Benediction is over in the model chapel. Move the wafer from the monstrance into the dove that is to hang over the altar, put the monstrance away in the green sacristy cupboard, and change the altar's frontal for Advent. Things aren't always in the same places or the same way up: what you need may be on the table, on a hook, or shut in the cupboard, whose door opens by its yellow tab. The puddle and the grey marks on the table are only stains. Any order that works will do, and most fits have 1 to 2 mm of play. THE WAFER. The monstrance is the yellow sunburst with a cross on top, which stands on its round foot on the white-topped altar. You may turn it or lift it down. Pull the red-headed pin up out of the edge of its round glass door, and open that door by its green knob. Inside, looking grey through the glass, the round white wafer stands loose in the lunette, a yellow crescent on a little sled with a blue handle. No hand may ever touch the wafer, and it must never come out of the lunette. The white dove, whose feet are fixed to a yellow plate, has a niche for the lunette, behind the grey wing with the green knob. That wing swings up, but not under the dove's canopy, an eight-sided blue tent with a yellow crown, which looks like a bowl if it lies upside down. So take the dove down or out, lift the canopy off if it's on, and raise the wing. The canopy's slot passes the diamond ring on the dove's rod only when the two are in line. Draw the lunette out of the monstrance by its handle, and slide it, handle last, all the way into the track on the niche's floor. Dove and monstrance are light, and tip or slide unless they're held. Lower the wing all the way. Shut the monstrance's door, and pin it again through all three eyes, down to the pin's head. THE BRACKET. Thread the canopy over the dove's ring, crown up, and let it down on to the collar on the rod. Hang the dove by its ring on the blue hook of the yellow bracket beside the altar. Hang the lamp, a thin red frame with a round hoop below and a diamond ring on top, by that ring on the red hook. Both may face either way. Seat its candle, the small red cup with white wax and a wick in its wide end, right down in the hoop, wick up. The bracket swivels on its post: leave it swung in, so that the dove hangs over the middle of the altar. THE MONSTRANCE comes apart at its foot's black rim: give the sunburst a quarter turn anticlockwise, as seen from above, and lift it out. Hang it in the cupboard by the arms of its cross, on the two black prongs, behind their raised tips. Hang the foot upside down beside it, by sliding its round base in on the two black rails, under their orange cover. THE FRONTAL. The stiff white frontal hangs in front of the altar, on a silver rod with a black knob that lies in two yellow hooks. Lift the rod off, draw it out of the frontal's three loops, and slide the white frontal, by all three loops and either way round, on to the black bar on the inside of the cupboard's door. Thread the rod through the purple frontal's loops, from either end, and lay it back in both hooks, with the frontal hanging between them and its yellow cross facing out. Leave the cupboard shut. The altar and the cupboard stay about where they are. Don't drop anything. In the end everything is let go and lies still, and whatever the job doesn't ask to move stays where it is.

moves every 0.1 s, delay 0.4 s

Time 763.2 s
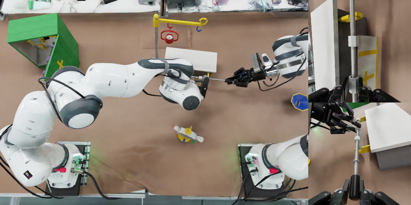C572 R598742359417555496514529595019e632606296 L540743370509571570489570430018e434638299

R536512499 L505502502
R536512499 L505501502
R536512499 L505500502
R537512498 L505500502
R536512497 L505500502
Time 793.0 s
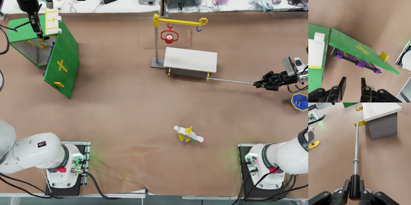C572 R637745355417555495514530594019e641612306 L361680391485592463542472414028e370607299

L504506486502494499500
L504506486502494499500
L504506486502494499500
L504506486502494499500
L504505486502494499500
L502505484501495500500
L500506484499497500500
L501509485498498500500
L502511487498498500500
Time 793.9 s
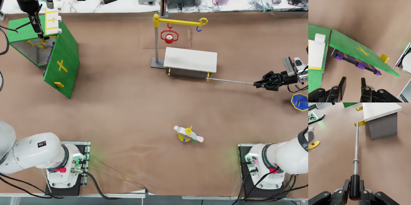C572 R637745355417555495514530594019e641612306 L362681391487593465544474414028e370607298

L502512488498498500500
L502511488498498500500
L501510488497498500500
L501510488497498500500
L501510488497498500500
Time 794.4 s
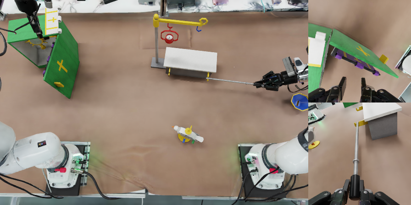C572 R637745355417555495514530594019e641612306 L362679390487593466546476415028e371605296

L499510485500491499500
L496511482502483498500
L493512479504477497500
L490512476504474497500
L490512475504473497500
L492512475504473497500
L494512475504473497500
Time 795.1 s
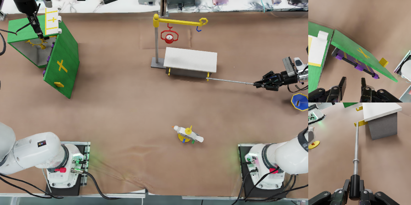C572 R637745355417555495514530594019e641612306 L362680390491594468553477419028e370604295

L494513475504473497500
L496513476503476497500
L497513478502480497500
L499512479502483497500
L500512481501484498500
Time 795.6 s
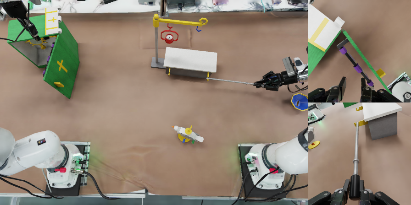C572 R637745355417555495514530594019e641612306 L357681387504597475574480436028e370601288

L499513481502481497500
L498513480502478496500
L496514478503476495500
L495513477504474495500
L497517477503477496500
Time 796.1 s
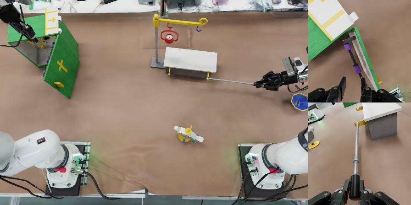C572 R637745355417555495514530594019e641612306 L355681384514598484588480457028e371598280

L501521478502480496500
L506528480500486497500
L509533482499491498500
L511535484498495498500
L511534486498496499500
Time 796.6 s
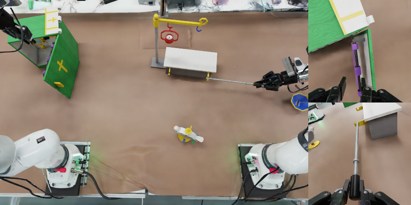C572 R637745355417555495514530594019e641612306 L352682382522597496596478481028e373597273

L512530487498497499500
L511524488498498499500
L511521489
L511519489
L511519490
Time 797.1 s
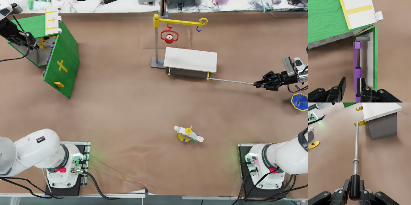C572 R637745355417555495514530594019e641612306 L352690380524597499597477489028e374596270

L511520490
L511521490
L511521490497499499500
L510519490497499499500
L509516490497499499500
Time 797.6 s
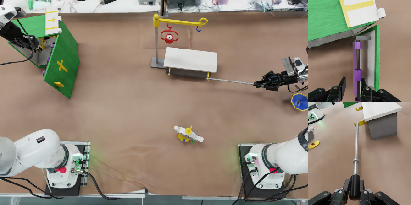C572 R637745355417555495514530594019e641612306 L353694380523597500597477489028e374596270

L508514491497499499500
L508513491498499499500
L507513491498499499500
L508513491497499499500
L508513491497499499500
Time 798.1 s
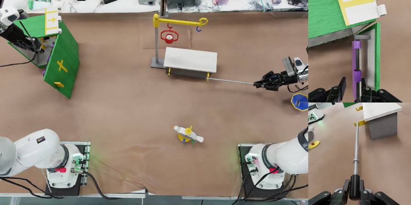C572 R637745355417555495514530594019e641612306 L354696379523597500597477489028e374596270

L508513491497499499500
L508513491497499498500
L508513491497499498500
L508513490497499499500
L507513490497499499500
L507513490497499499500
L507513490497499499500
L507513490497499499500
L507513490497499499500
L507511492
L505507495
L503503498
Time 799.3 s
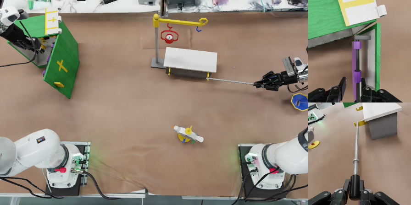C572 R637745355417555495514530594019e641612306 L354696379523597500597477489028e374596270

hold
hold
hold
hold
hold
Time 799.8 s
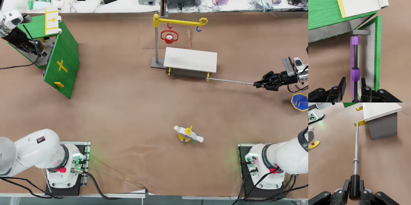C572 R637745355417555495514530594019e641612306 L356700377524597498597476490028e375596270

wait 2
L502506500
L504513500
L505519499
L506521499
L504519500
L503516501
L502514502
L502513503
L502510503
L502510503
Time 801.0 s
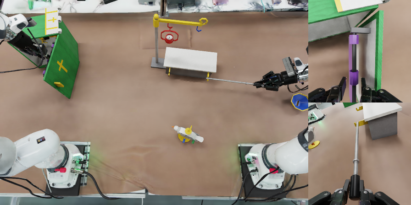C572 R637745355417555495514530594019e641612306 L358705376524597498597476491028e375596271

L502510503
L502511503
L502509503
L501507503
L501504503
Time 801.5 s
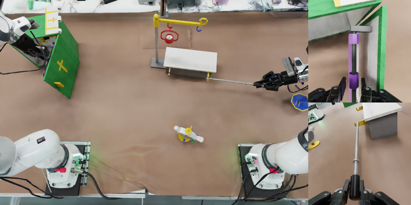C572 R637745355417555495514530594019e641612306 L358708376524597498597476491028e374596272

L500503503
L500502503
L500502503
L500501503
L500501503
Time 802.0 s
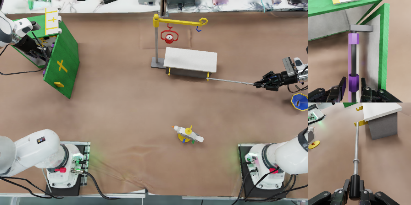C572 R637745355417555495514530594019e641612306 L359710376524597498597476491028e374596272

L500501503
L500501503
L500500503
L500500503
L500500503
L500499503
L500499503
L500499503
L500499503
L500499503
L500499503
L500499502
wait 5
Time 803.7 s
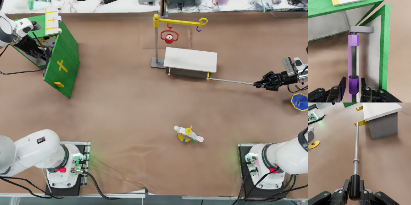C572 R637745355417555495514530594019e641612306 L359711377524597498597476491028e374597273

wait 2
L500500499500500500472
L500500499500500500472
L500500499500500500473
L500500499500500500480
L500500499500500500480
L500500499500500500480
